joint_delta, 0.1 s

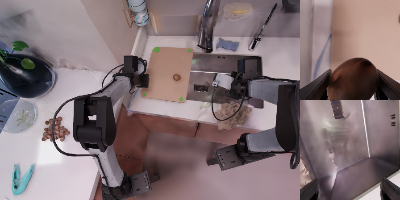R joints -18 85 30 -4 -1 -71, 293 -343 355, 48 -14 -87, 68 -56 47, 66. L joints -22 122 82 -19 3 3, 467 51 370, 45 -23 -87, -44 -90 1, 46. Camera 3 -1 1080, 43 6 -90, -25 -95 -19

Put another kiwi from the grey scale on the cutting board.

R500500500500500500499 L470566578507477479494
